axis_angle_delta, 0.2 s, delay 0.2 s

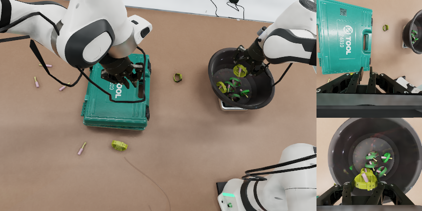R 494 -529 174, -1 0 -100, -71 -70 1, 61. L 356 -52 248, -2 -41 -91, -2 -91 41, 23. Camera -1 -2 851, 42 -20 -89, -6 -98 20

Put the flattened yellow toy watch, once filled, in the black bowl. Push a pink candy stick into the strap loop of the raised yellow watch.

right position: 2.1 -9.2 -3.6; rotation: -0.03 -0.09 -1.00 5.3; gripper: 2.1
left position: 0.2 3.9 1.5; rotation: 1.00 -0.04 0.01 18.3; gripper: 2.3
